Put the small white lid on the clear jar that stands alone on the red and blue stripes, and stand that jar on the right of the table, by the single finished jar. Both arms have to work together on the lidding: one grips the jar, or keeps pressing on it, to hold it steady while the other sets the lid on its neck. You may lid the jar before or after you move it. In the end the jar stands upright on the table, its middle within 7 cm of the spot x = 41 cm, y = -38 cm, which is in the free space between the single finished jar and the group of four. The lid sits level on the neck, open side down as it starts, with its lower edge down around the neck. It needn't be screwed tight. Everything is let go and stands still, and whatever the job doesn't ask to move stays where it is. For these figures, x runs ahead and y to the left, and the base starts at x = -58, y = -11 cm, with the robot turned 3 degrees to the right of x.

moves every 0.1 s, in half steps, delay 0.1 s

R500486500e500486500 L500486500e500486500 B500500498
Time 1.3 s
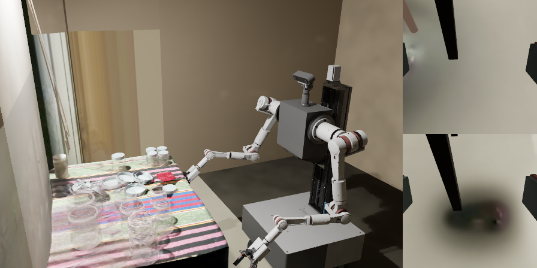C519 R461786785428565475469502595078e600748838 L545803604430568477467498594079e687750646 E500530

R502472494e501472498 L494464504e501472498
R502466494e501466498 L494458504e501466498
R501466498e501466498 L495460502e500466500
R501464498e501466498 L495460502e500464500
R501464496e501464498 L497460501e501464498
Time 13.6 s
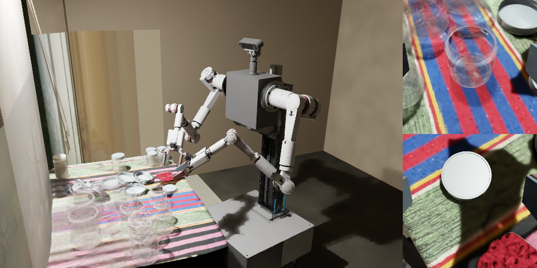C519 R463692669485583446403499525078e491688772 L469680622420559506508501600079e600690616 E500530

B517491508
B513493505
B508495503
hold
hold
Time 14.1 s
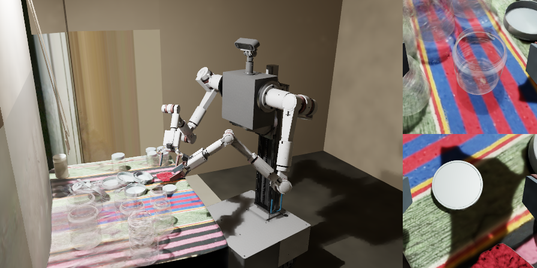C519 R459692667486583446403499524078e487689771 L466680620419559505507501600079e599691617 E500530

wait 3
R505528496 L497528505501500503500
R509558494 L495558511502500504500
R515582496 L499584516502498504500
R518594495 L499594519501498506500
R512582489e509518533 L489586519502500504500
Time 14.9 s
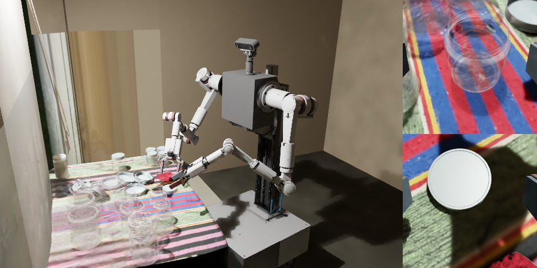C519 R462707665486583446403499524078e491692775 L465695623417555505506501600079e604696623 E500530

R506566480501502498500e496508519 L478568514
R496540473 L470542509502500501500
R494520469 L468524505
R495510475 L474514502
R498506482 L482508502
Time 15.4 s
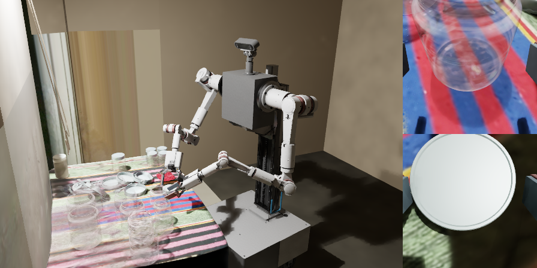C519 R461718659486583446403500526078e491694778 L458706625416554505506500600079e607699630 E500530

R498502492e485494497 L490502500
Re486496503
hold
hold
hold
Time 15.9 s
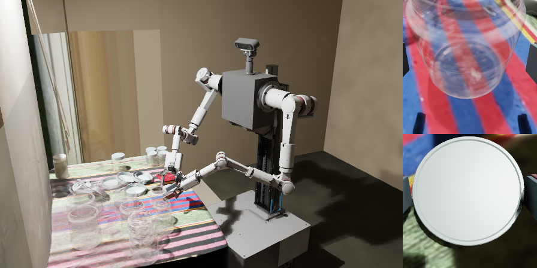C519 R461719658486583447403500525078e490693777 L457707625416554505506500600079e605698630 E500530

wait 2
R499498497 L488498499
R498494496 L476496500
R498496496 L477496501
R498498496 L484496502
R498500499500500500482e486496503 L492498502500500500489
R500500500500500500482e487498505 L497500501500500500489
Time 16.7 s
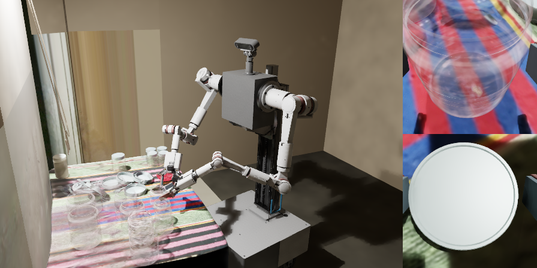C519 R461718657486583446403500525076e489692776 L452707625416554505506500600078e601698630 E500530

R499500502500500500487 L500500500500500500491
R500500500500500500489 L500500500500500500492
R500500500500500500489 L500500500500500500492
R500498500500498500489
hold
hold
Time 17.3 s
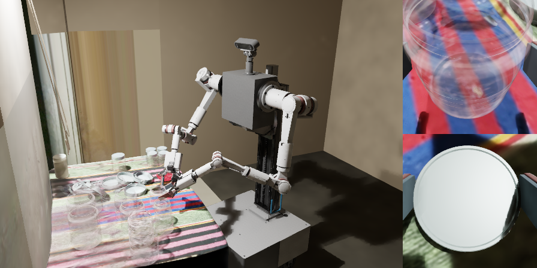C519 R461718657486583446403500525072e487692776 L452706625416554505506500600076e600698630 E500530

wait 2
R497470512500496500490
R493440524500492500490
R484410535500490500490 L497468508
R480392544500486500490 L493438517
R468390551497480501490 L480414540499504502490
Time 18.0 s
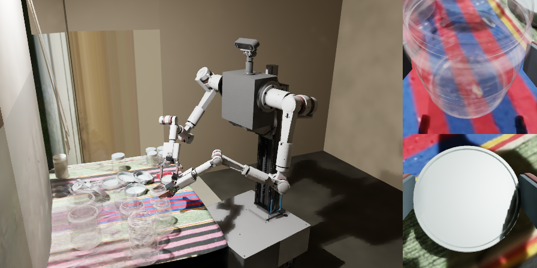C519 R459701664492584446401501516072e479688776 L452701627416555505506500600076e597696630 E500530

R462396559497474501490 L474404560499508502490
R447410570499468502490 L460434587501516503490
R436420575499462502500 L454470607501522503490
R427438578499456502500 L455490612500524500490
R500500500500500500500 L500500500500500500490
